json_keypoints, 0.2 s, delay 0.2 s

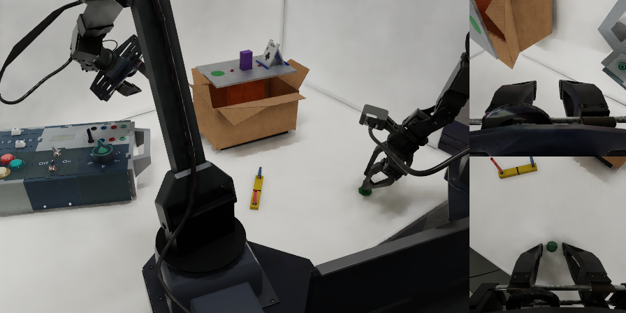R 158 -142 43, 36 35 -87, 70 -71 0, 40. L 511 262 188, 52 -56 -65, -4 74 -67, 29. Camera -395 415 586, 76 -33 -56, -39 -92 0
{"right": {"points": [115.5, -183.6, 147.4, 137.1, -120.3, 43.3, 179.4, -163.4, 43.3]}, "left": {"points": [449.0, 328.9, 265.6, 510.5, 280.4, 171.5, 512.4, 243.9, 204.3]}}

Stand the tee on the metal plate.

{"right": {"points": [116.2, -183.9, 135.9, 137.7, -120.0, 32.1, 180.3, -163.5, 32.0]}, "left": {"points": [449.1, 328.9, 265.4, 510.7, 280.2, 171.6, 512.6, 244.3, 203.9]}}
